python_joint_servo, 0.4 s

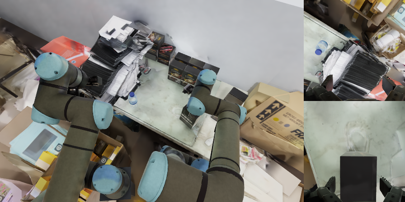R joints 62 -110 133 -113 -90 -247, 340 -241 147, 0 0 -100, 64 -76 0, 80. L joints 74 -126 113 -103 -82 -14, 370 279 409, 46 2 -89, -1 100 2, 87. Camera -103 23 1041, 50 -3 -86, -6 -100 0
right.servo_j([1.083, -1.914, 2.315, -1.973, -1.578, -4.317])
right.gripper.move(0.080)
left.servo_j([1.283, -2.205, 1.968, -1.794, -1.431, -0.245])
left.gripper.move(0.087)

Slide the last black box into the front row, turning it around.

right.servo_j([1.083, -1.907, 2.327, -1.992, -1.578, -4.317])
